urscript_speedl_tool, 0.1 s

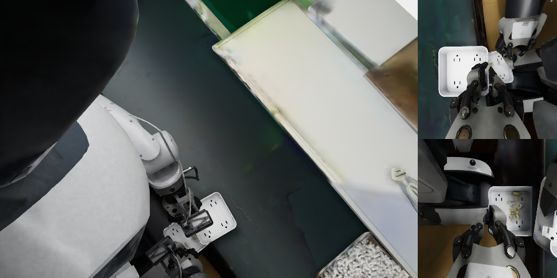R -94 998 -20, -43 72 54, 78 0 62, 2. L -43 941 36, 34 72 -61, -88 0 -48, 2. Camera 970, 0 96 28, 100 0 0

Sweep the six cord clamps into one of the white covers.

speedl(in_tool([-0.011, -0.058, -0.010, 0.01, -0.01, 0.02]), a=5) # right
rq_move(255) # right
speedl(in_tool([-0.013, -0.031, -0.034, 0.14, 0.00, -0.14]), a=5) # left
rq_move(255) # left
